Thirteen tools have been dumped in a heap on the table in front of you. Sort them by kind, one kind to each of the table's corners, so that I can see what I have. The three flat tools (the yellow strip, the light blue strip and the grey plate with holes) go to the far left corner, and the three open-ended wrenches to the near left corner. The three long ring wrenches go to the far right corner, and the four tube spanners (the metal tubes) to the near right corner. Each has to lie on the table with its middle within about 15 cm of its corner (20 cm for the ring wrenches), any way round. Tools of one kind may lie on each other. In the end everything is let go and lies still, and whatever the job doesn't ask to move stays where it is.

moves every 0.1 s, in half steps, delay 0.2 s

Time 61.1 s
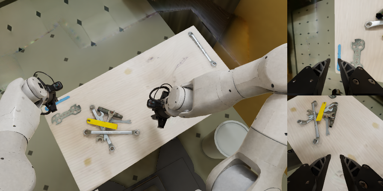C571 R503724304461592505513500599027e573600298 L397723325495596529550527418022e421625239

R383512447499484502500
R384518451501486503500
R417536464499490502500
R447550476499492502500
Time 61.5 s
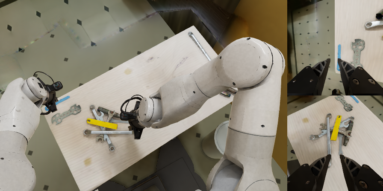C571 R479725293460591501502500600027e553604303 L397723325495596529550527418022e421625239

R477548492
R491538497500496500500
R497528501
R502522501
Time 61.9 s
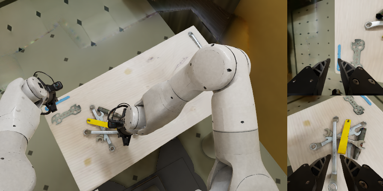C571 R470733288459591499497500600027e540611305 L397723325495596529550527418022e421625239

R501512503
R501506503
R499502502
hold
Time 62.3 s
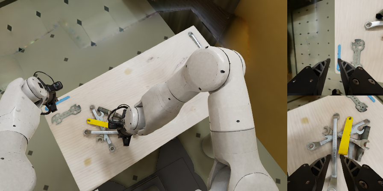C571 R469736288459591498496500600027e539614306 L397723325495596529550527418022e421625239

R504504499
R509508499
R510516497
R505520498
R502518501
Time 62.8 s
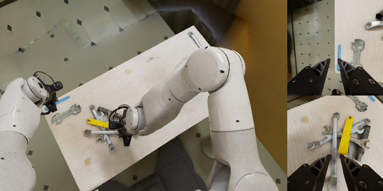C571 R470737288459591498496500600027e538615306 L397723325495596529550527418022e421625239

R499512502
R501510503
R502508501
R502504501
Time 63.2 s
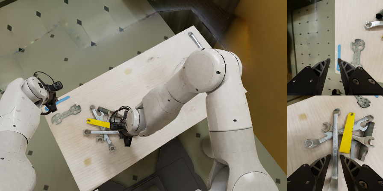C571 R470740288459591498496500600027e538617306 L397723325495596529550527418022e421625239

hold
R499502502500502500472
R499502502500502500472
R500502500500500500485
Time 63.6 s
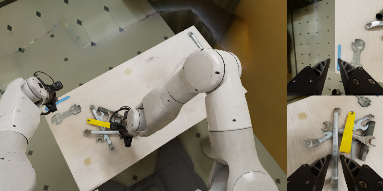C571 R471741288459591498496500600022e538617306 L397723325495596529550527418022e421625239

R500502500500500500485
R500500500500500500485
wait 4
R500480500
R500458500
R497418503500502500490
R498392506
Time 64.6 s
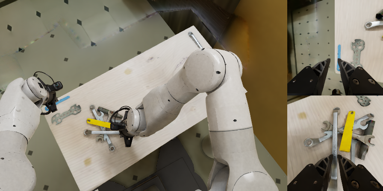C571 R471739288459591498497500600015e539615306 L397723325495596529550527418022e421625239

R526408539500510500490
R561440571499520497490
R586476591499524496490e602482488
R590492592499524497490e596498488
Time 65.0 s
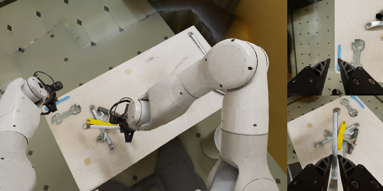C571 R476723293461592499502502600015e549604303 L397723325495596529550527418022e421625239

R593502596498528495490
R592500599498530495490
R592500599499530496490
R592502599499530496490
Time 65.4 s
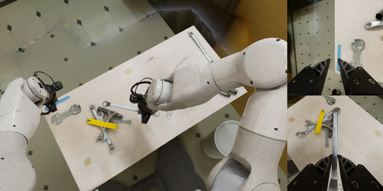C571 R494722311465594504520503598015e566602301 L397723325495596529550527418022e421625239

R592502599499530496490
R591500601499530496490
R593500600501532496490
R593500602501532496490e533520491
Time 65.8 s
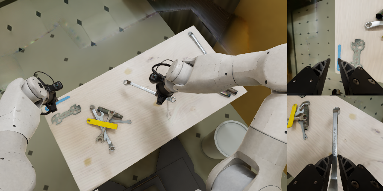C571 R511723327469595508538504593015e576603298 L397723325495596529550527418022e421625239

R592502597501530498490
R592502599503530499490
R595504596501530496490
R597504597501530496490
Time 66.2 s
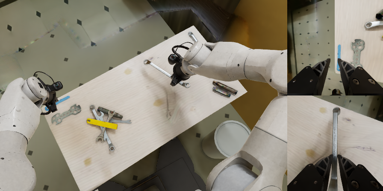C571 R530724347474596514557503582015e582607297 L397723325495596529550527418022e421625239

R597506597503530499490
R595504596503528499490
R592514591503526499490
R588520592503524499490
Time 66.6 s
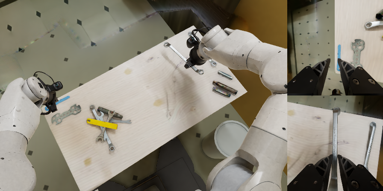C571 R552725368480596520574502567015e581613299 L397723325495596529550527418022e421625239

R564538564503518499490
R541552540503514497490
R516550514501508498490
R506536506
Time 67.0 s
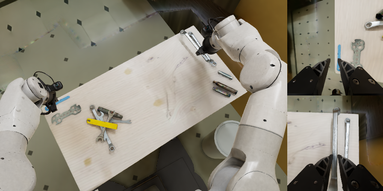C571 R566731384484596524584500555015e575625304 L397723325495596529550527418022e421625239

R499522504
R497516501
R496510501
R496504501
